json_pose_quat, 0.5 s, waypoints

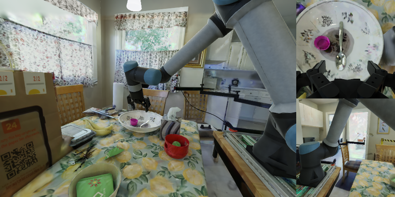R 579 -255 166, -12 -42 -90, -96 27 1, 85. Camera 426 452 395, 15 -97 -21, -98 -16 7
{"arm": {"position": [0.579, -0.255, 0.166], "rotation": [0.180, 0.589, -0.776, 0.132], "gripper": 0.085}}

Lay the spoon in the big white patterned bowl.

{"arm": {"position": [0.579, -0.253, 0.169], "rotation": [0.180, 0.590, -0.776, 0.134]}}
